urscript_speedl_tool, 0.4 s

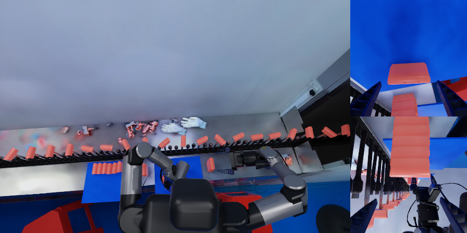R 262 1118 239, -85 53 2, 1 5 -100, 101. L -71 1229 157, -32 95 4, -19 -2 -98, 88. Camera 1291, -1 89 45, 100 1 0

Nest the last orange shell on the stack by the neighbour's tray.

speedl(in_tool([0.000, 0.000, 0.000, 0.00, 0.00, 0.00]), a=5) # right
rq_move(1) # right
speedl(in_tool([-0.006, -0.006, 0.008, 0.00, 0.12, 0.60]), a=5) # left
rq_move(34) # left
